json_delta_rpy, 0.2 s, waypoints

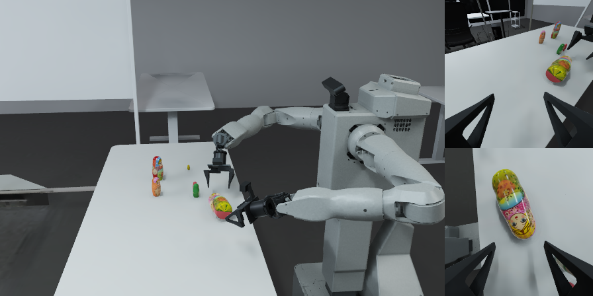R 608 -14 83, 9 59 -80, 98 -18 -2, 89. L 577 348 137, 74 -52 -42, -58 -82 -1, 89. Base. Camera 737 1763 911, -8 -94 -34, -100 8 0

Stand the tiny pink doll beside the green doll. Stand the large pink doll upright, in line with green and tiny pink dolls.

{"right": {"position": {"x": 5.2, "y": 4.3, "z": 9.0}, "rotation": {"roll": 0.5, "pitch": -1.3, "yaw": -0.1}, "grip": 1.00}, "left": {"position": {"x": 1.0, "y": 2.0, "z": -0.3}, "rotation": {"roll": 0.0, "pitch": 0.0, "yaw": 0.1}, "grip": 1.00}}
